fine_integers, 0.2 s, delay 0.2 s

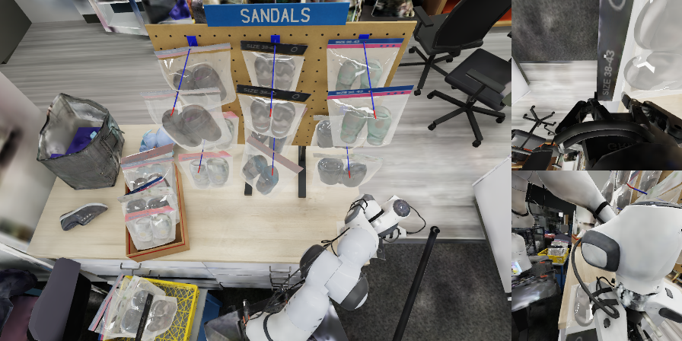R 330 -641 12, 21 -9 -97, 38 93 0, 57. Camera 10 -1 1447, 48 -12 -87, -35 -94 -6
33017,-64085,1228,5604,28587,-688,5714

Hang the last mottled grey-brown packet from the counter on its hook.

32888,-64939,-620,5870,29014,-913,5716
